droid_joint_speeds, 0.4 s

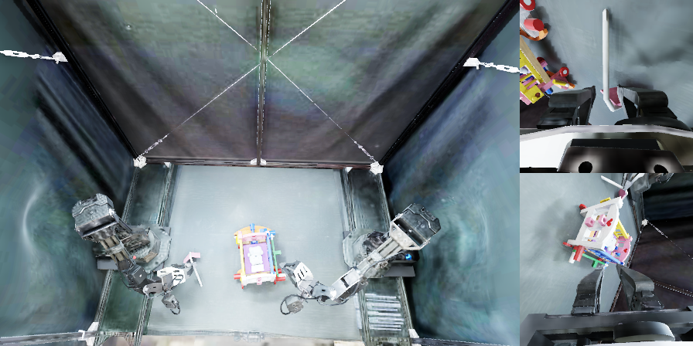R joints 39 -6 34 -60 59 25, -93 -101 172, 42 65 -63, 48 44 76, 22. L joints -62 -7 62 53 58 -16, -72 258 60, 43 -55 -72, 4 81 -59, 28. Camera -262 9 1215, 47 -1 -88, 2 -100 2

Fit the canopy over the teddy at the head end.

[0.00, 0.00, 0.00, 0.00, 0.00, 0.00, 0.63, -0.01, 0.01, 0.00, 0.01, 0.00, -0.01, 1.00]
